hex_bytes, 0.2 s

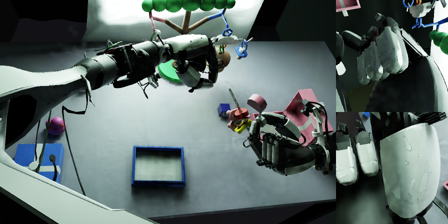R 271 539 354, -69 -20 70, 73 -25 64, 9, tips 16 89 76, 15 53 79, 21 74 13, 40 72 5, 56 71 -7. L 164 520 439, 81 34 -48, 55 -16 82, 0, tips 27 -82 73, 27 -55 75, 20 -73 15, 36 -72 4, 53 -71 -8. Camera 702, 9 83 55, 99 -11 0

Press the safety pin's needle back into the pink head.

80876687B8087F97F6FFF80080080080080080080080080080080080080080080082B7E581D89F7CF8AEFFF800800800800800800800800800800800800800800800
